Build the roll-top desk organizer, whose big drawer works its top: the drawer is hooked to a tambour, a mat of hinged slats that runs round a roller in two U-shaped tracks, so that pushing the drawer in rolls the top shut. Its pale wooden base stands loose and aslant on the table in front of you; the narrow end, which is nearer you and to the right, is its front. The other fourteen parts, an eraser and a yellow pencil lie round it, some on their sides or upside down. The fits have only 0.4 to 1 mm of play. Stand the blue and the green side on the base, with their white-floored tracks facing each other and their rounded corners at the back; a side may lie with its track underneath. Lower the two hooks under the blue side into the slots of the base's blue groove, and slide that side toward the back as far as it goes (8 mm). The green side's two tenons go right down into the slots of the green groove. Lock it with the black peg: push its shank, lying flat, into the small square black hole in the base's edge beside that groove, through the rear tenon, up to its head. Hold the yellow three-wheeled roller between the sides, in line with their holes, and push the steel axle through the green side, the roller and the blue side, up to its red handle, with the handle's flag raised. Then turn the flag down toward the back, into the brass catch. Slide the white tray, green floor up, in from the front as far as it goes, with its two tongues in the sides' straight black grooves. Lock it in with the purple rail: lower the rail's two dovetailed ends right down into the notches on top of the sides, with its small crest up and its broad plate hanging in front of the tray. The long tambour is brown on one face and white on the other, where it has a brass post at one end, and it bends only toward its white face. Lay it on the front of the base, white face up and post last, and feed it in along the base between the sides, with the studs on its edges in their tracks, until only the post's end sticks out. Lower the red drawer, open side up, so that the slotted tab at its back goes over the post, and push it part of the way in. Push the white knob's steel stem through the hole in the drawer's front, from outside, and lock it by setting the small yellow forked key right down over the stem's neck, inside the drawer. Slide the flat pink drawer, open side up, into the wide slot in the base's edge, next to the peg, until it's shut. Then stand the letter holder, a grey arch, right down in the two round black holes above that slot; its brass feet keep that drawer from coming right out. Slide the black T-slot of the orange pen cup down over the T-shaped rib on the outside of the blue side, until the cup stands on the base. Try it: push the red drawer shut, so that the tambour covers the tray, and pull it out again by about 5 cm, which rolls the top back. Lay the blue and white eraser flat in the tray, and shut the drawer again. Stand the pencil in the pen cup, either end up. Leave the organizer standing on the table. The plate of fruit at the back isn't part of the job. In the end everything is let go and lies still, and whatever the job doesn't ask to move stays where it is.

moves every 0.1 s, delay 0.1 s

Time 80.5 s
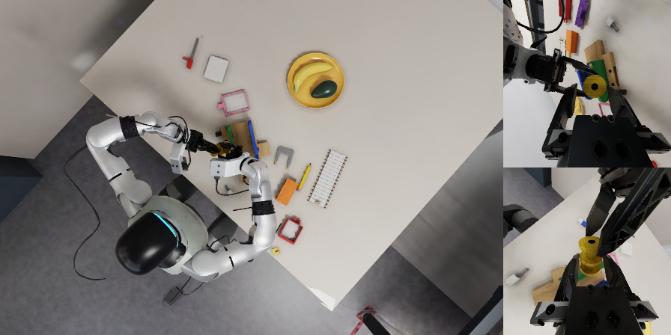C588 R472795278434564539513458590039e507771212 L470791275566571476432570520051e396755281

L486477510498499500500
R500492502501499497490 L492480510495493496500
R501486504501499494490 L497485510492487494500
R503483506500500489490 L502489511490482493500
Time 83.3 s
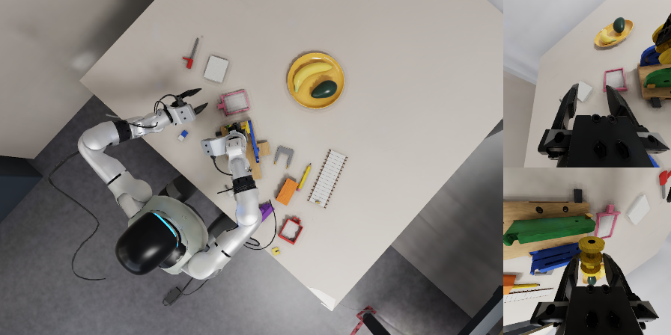C588 R487802294504591541477461589039e497757228 L461795323573539556536549420046e392756278

L486515526490480494500
L485515526490480494500
L485515526490480494500
L485515526490479494500
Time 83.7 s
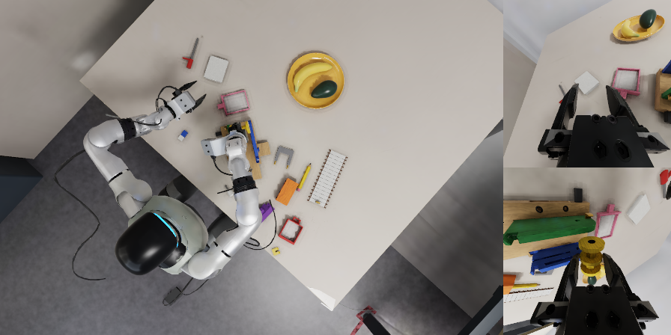C588 R487802294504591541477461589039e497757228 L457801331562542567557535425046e394761280

L484514527490479494500e505517503
L484514526490480493500e506517503
L484511527491480492500
L485510528492480492500
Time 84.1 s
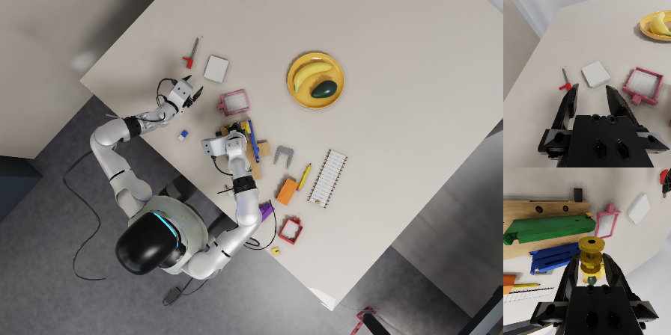C588 R487802294504591541477461589039e497757228 L452808337549548573573522436046e396766281

L484513527491480493500
L483514526491480494500
L483513523492481494500
L486510517495486496500
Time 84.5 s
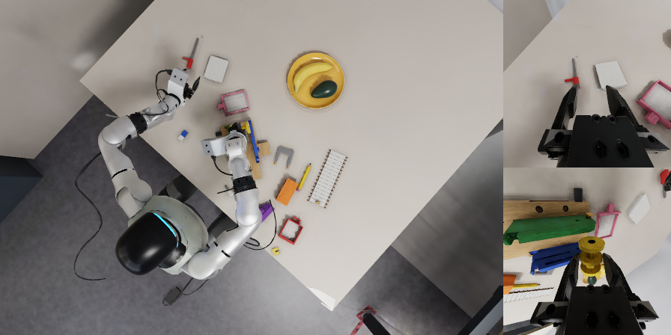C588 R487802295504591541477461589039e497757228 L448814345536553577588509452046e400770282

L488507514496488496500
L491505513496490497500
L493505512496490496500
L494503510498492498500e506510499
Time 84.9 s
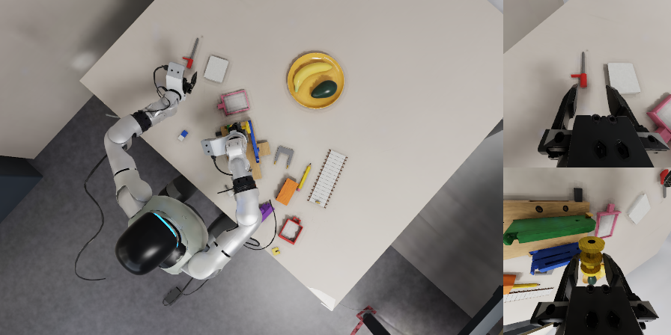C588 R487802294504591541477461589039e497757228 L444819350527558577594502466046e403774283

L495502508499496499500e504510498
L496500508
L495499510
L496503508
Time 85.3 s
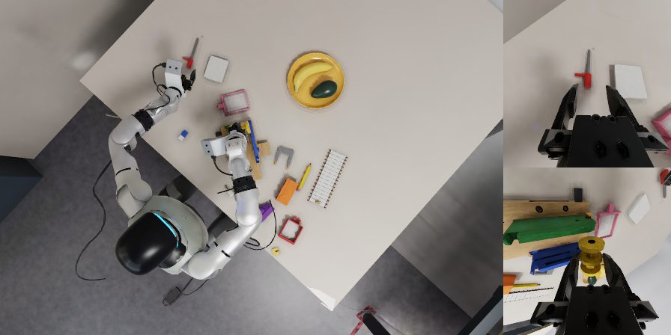C588 R487802294504591541477461589039e497757228 L443820351524559577596499471046e405776283

L497502507
L499499505
L500497504
L501497502
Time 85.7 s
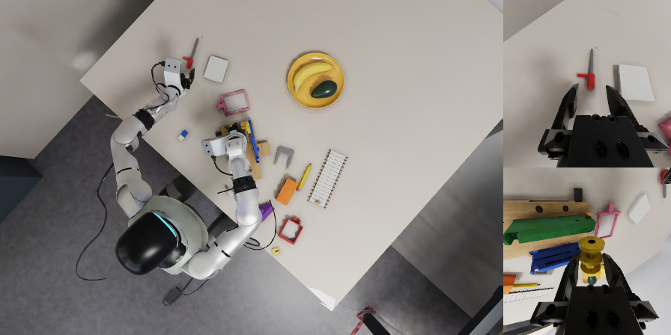C588 R487802295504591541477461589039e497757228 L441822353523560577596499472046e406777282

L501497502
L502496502
L501497502
L501498502
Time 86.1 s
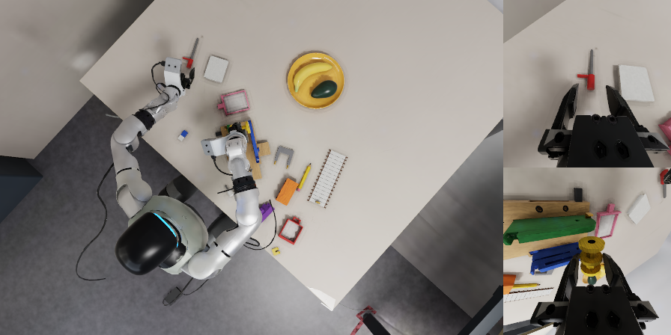C588 R487802294504591541477461589039e497757228 L442822353524559577596499471046e406777283

L500499501
hold
hold
hold
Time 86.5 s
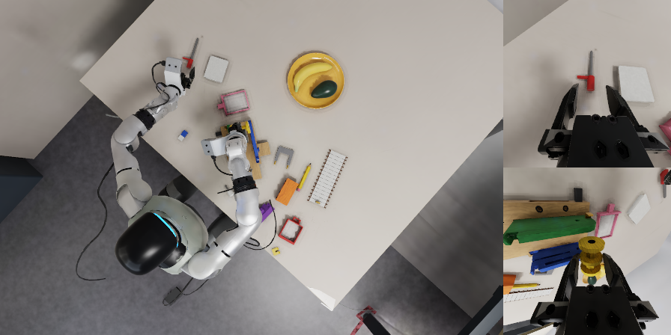C588 R488802294505591541477461589039e497757228 L442821353524559578596500471046e406777283

R501500499
R502500498501502500490
R500501498
R496503499
R496504500
R498505501
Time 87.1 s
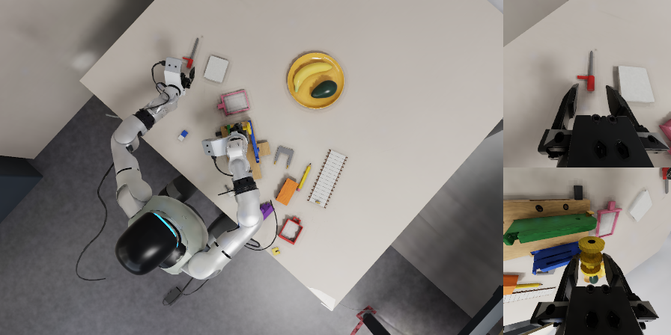C588 R488802294506591542479460589039e498758228 L442821353524558578596500471046e406777283

R497505501
R495505500
R496504500
R496503500
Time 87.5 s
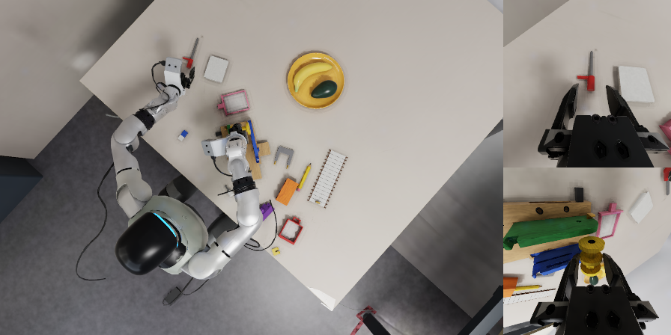C588 R488804294506591542480460589039e497758228 L442821353524558578596500471046e406777283

R495502500
R495502499
R495502500499498503490
R495502501499498506490
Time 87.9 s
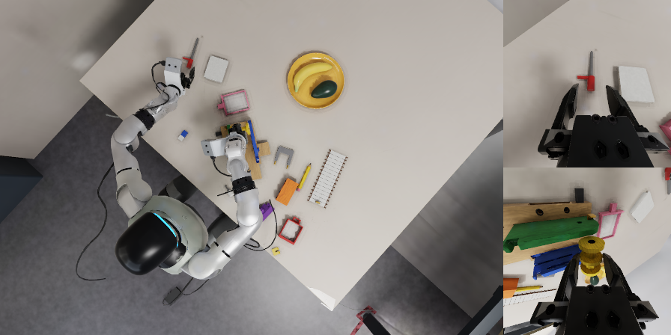C588 R487804294505591542479460589039e497759228 L442821353524558578596500471046e406777283

R496502501499499507490
R497502501499500508490
R496502501499499507490
R497502501499499508490
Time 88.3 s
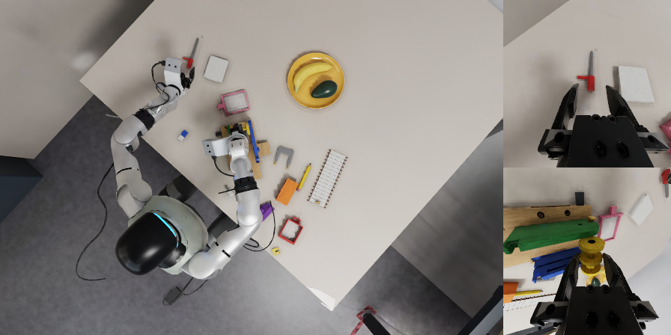C588 R487805294500591540481460590039e497760228 L442821353524558578596500471046e406777283

R498503500499499506490
R498506500499499504490
R497504500
R498505501
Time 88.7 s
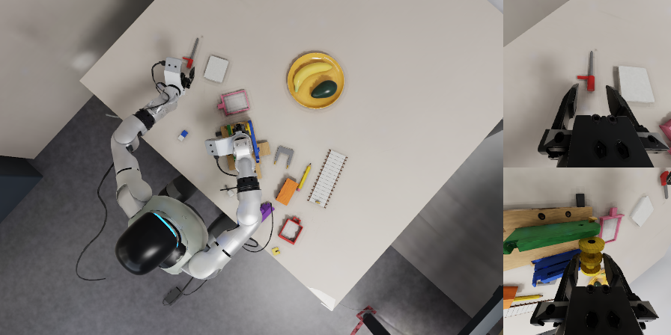C588 R488806294495592539483460590039e497761228 L442821353524558578596500471046e406777283

R500506501
R500509501
R499509500
R498508500
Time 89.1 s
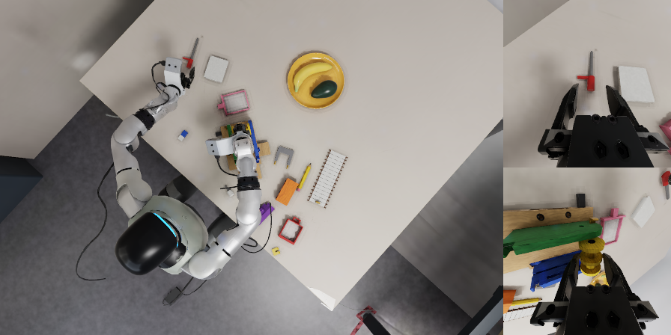C588 R488809294494592539483460590039e496762228 L442821353524558578596500471046e406777283

R498508500
R498508500
R498508500
R498508500
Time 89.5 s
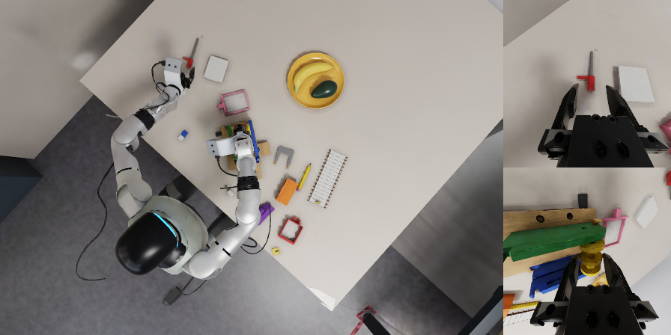C588 R488811294494592539483460590039e496763228 L442821353524558578596500471046e406777283

R498508500
R499508500
R498508500
R498509500
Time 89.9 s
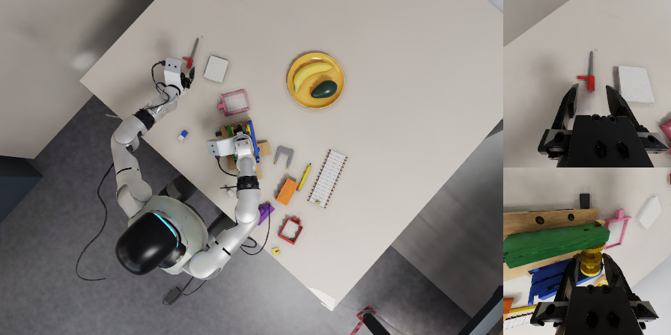C588 R488814294494592540483460590039e495764229 L442821353524558578596500471046e406777283

R499508500
R499508500
R499508500500500499490
R499507500
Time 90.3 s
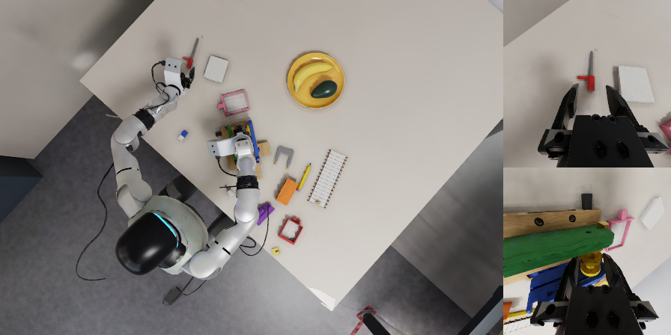C588 R488816294493592540483460590039e495765229 L442821353524558578596500471046e406777283

R499504500
R499502500
hold
hold
hold
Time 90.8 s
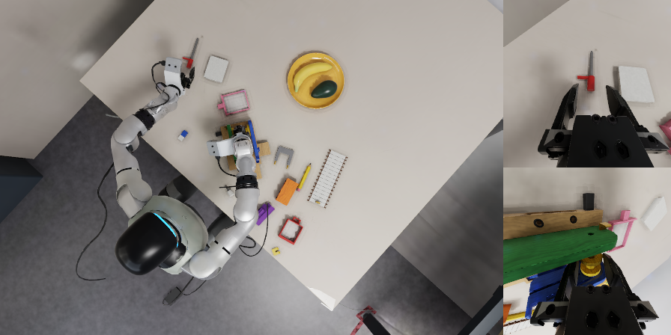C588 R488817294494592540483460590039e494766229 L442821353524558578596500471046e406777283

hold
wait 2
L501506504501500500494
L503511508501500500494
L502510508
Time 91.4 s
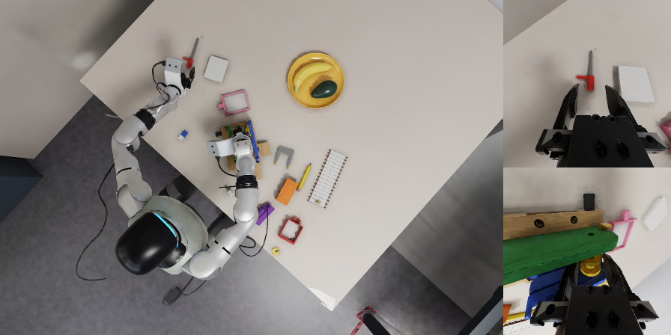C588 R487817294494592540483460590039e494766229 L442823354524558578596500471041e408778283

L501509507501500500494
L501508506501500500494
L503509505
L502507506
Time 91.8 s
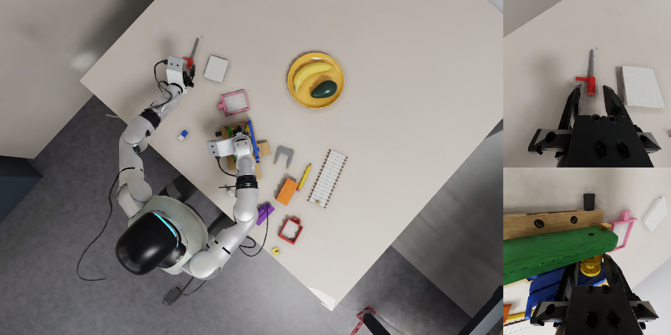C588 R487817294494592540483460590039e494766229 L443826356524558578596499471035e412780283

L501506505
L501506504
L501506504
L502505503
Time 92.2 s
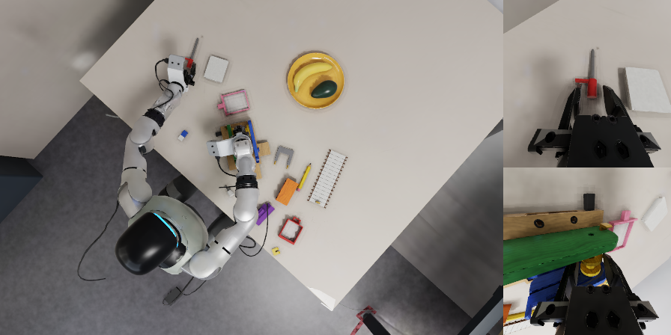C588 R487817294494592540483460590039e494766229 L443828358524557578596499471035e417782282

L501504502
L500502501500501502466
L502501500500501501466
L503500500500502501480
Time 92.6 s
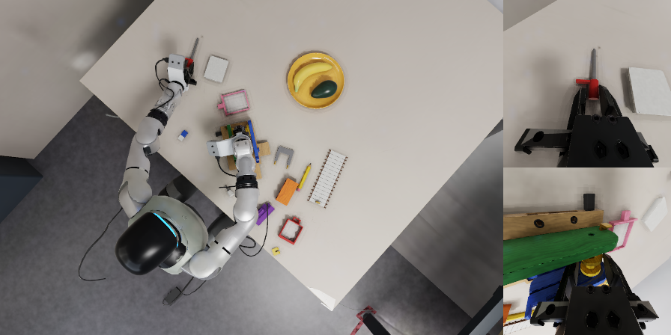C588 R487817294494592540483460590039e494766229 L442829359523557579596500472016e421782282

L504501499500502501486
L504501499500501501486
L504500499500501500486
L503500499
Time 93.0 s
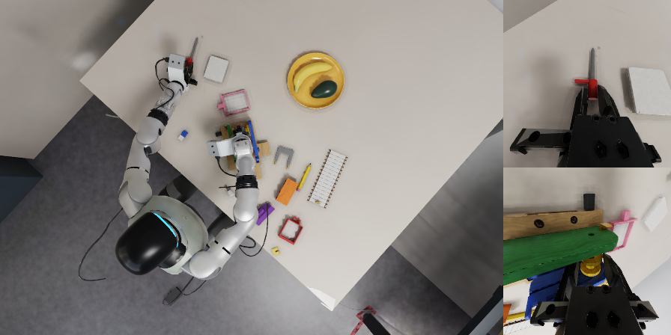C588 R487817294494592540483460590039e494766229 L443829359524557578596500471016e421782282

hold
hold
hold
hold
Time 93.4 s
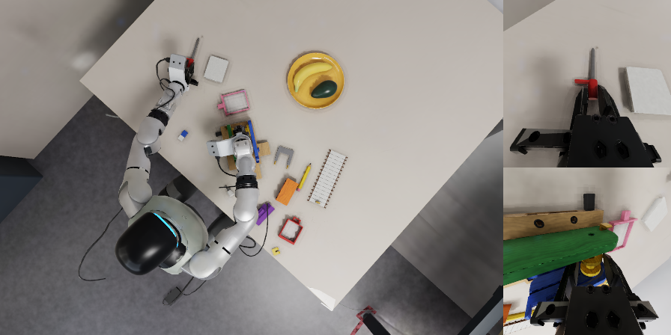C588 R487817294494592540483460590039e494766229 L444829359525557578595500470016e420781282

L499489500
L500478500
L502464499
L508459497
L506454497
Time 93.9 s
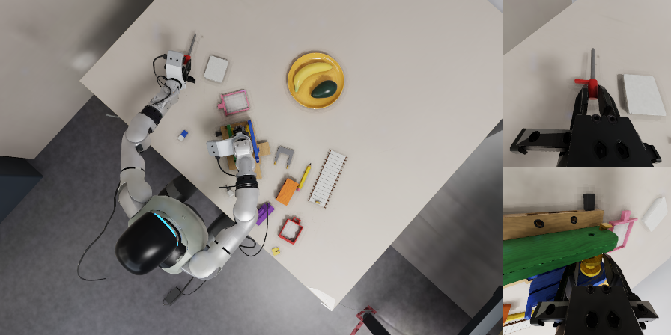C588 R487817294494592540483460590039e494766229 L442818360523557579595503470016e413776284

L506454497
L506451499
L505451499
L504453499
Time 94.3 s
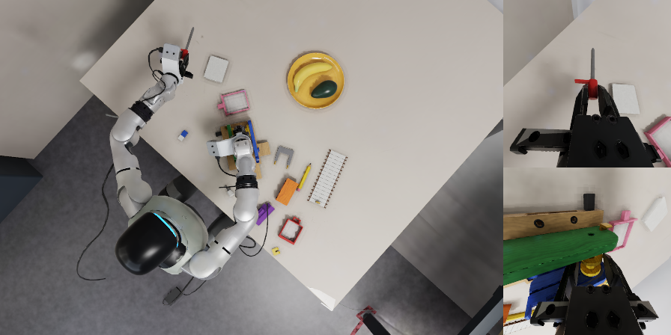C588 R487817294494592540483460590039e494766229 L443803359523557579595503470016e408768285

L503456499
L503466499e499492500
L501475499e500497500
L502484500
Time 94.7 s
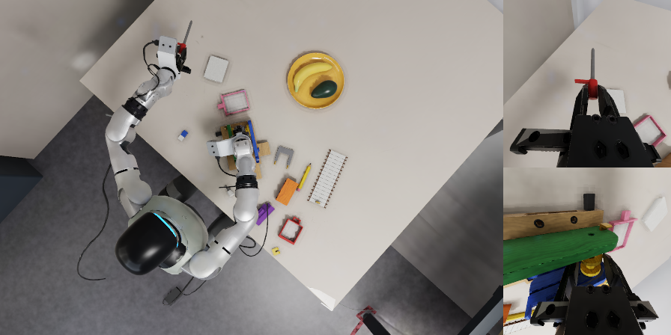C588 R487817294494592540483460590039e494766229 L444791358524558577595501470016e407763286

L500489501
L501492502
L501494501
L502493501
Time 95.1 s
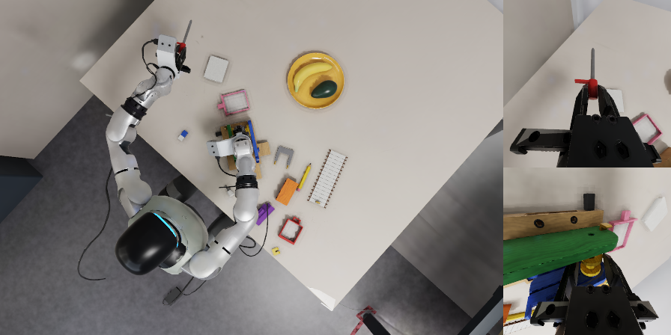C588 R487817294494592540483460590039e494766229 L443791358524559577595501470016e407763286

L502493501
L500496501
L501497501
hold
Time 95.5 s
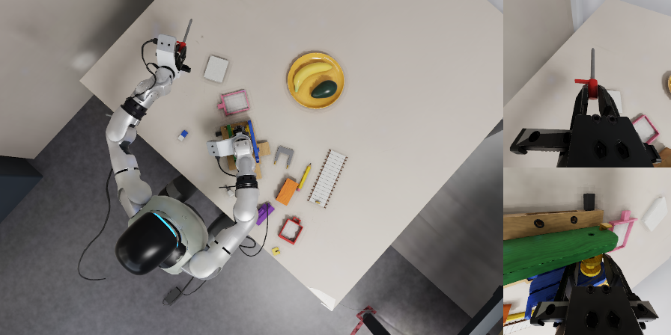C588 R487817294494592540483460590039e494766229 L444789359524558578595500470016e407763286

hold
hold
hold
L500499498502502501490
L501497496503503503490
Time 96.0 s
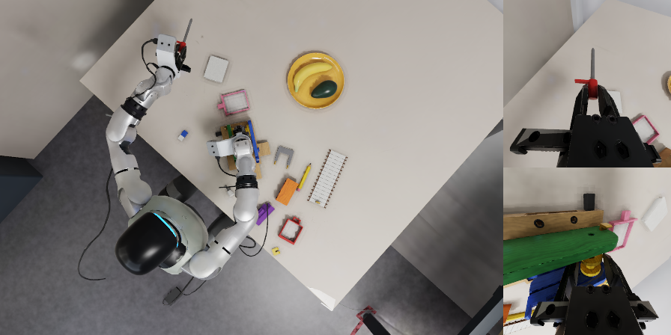C588 R487817294494592540483460590039e494766229 L444789359524557578595500470016e406763286

L502497491506506505490
L502497487507507507490
L502499480511510509490
L505498475513512510490
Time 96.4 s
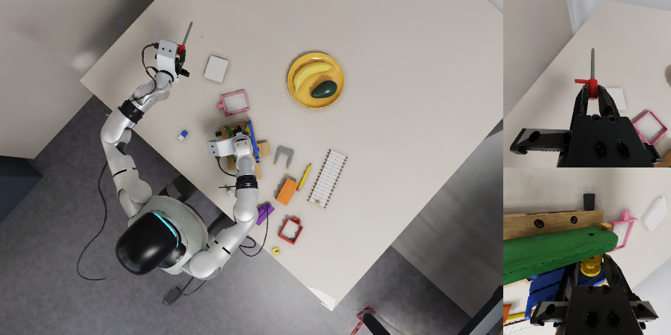C588 R487817294494592540483460590039e494766229 L443789355526553580592511463016e401763284

L506500469514514510490
L508500466515515510490
L507503462515515510490
L507505460515515510490
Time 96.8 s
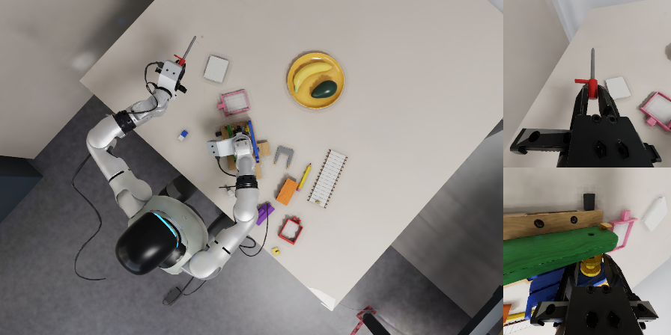C588 R487817294494592540483460590039e494766229 L444790344533544584582530452016e393760280

L505504473510510506490
L504505473509509506490
L500509470510509508490
L499510472508508508490
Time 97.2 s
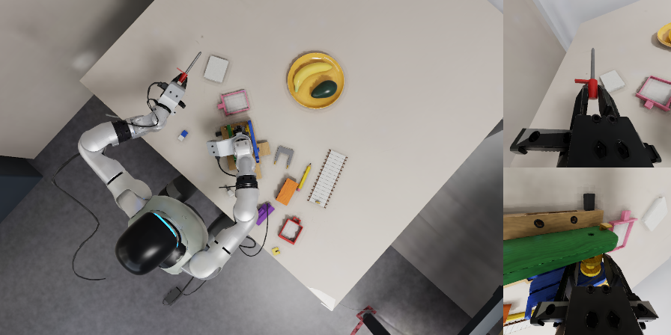C588 R487817294494592540483460590039e494766229 L445792335539538584574542447016e390757277

L500511470509509508490
L499513467510510509490
L498514470509509509490
L499514469509510509490
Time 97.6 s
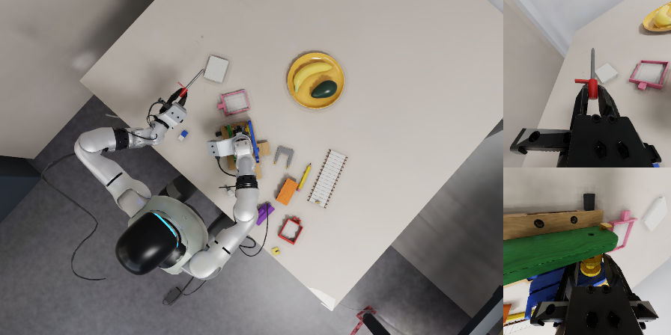C588 R487817294494592540483460590039e494766229 L445795323546531583562556445016e388756276

L497516466510510510490
L497517469508509509490
L498517467509509509490
L498520465510510511490
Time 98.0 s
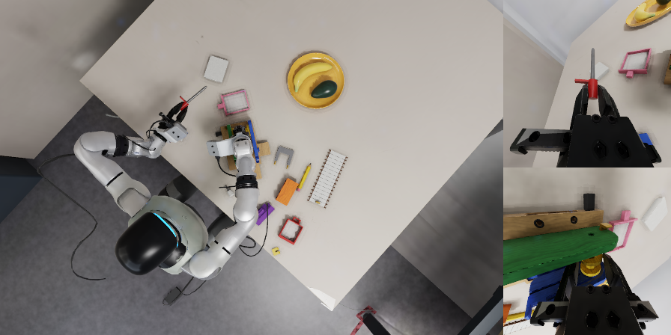C588 R487817294494592540483460590039e494766229 L445798314551526582553566446016e387758275

L498519469507509510490
L498519469509509511490
L499521466510510512490e493523492
L499519471507508510490e493520492
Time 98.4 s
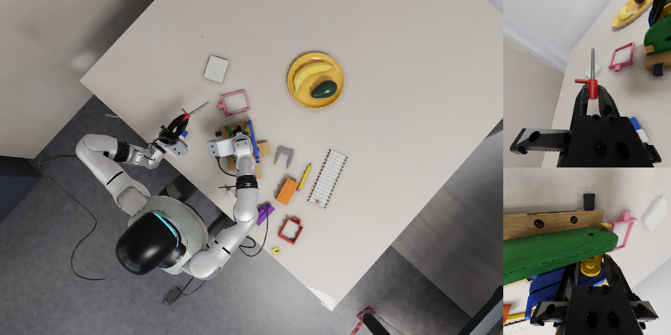C588 R487817294494592540483460590039e494766229 L446803304558522579540577449016e386764274

L501516474509509510490
L505515473511511510490
L502518475507509510490
L503518479507509511490
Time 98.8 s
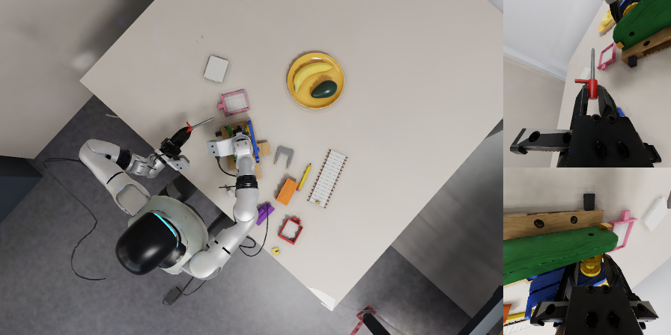C588 R487817294494592540483460590039e494766229 L448808295564518574527585456016e385772272

L505518481507508511490
L506519480507508510490
L501515485504506508490
L501514488503505507490
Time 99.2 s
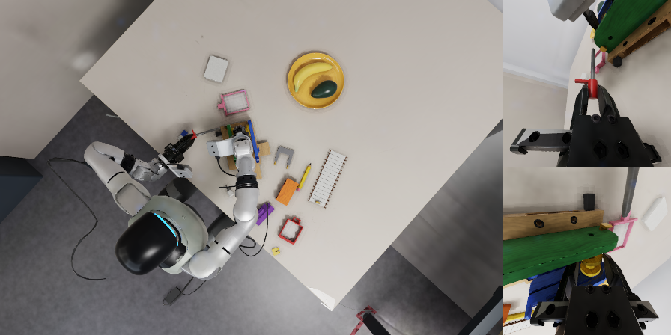C588 R487817294494592540483460590039e494766229 L451811291569517570516591463016e386777271

L503513490502504506490
L504512490501504506490
L503512490501504506490
L501510491500503505490
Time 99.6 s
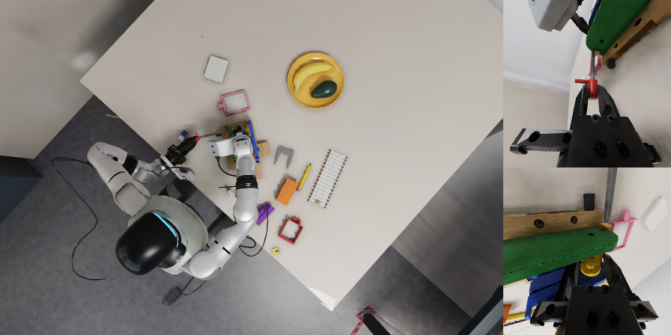C588 R487817294494592540483460590039e494766229 L454813289571516568510594467016e388780271

L502509492499502503490
L503508494498501503490
L504508494498501502490
L501507494498501503490
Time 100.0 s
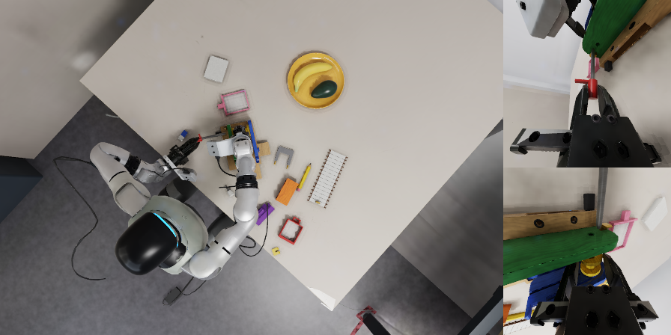C588 R487817294494592540483460590039e494766229 L456814288572517567508594468016e389782271

L498507494498501502490
L497506493498501502490
L497505493
L497505493
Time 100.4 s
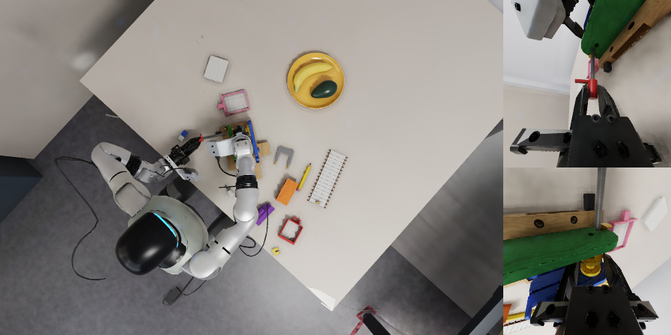C588 R487817294494592540483460590039e494766229 L457815289572517567507595468016e389782271

L497505493498500502490
L498504495
L499502496
L499501498
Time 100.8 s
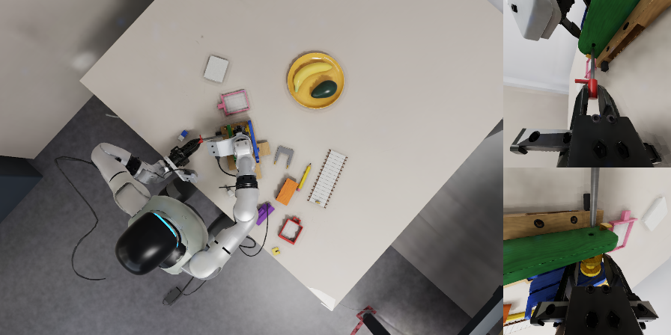C588 R487817294494592540483460590039e494766229 L456816287572519567506594467016e389783271

hold
hold
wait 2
R500500500500500500507 L502500500499500499507
R500501499 L504499500
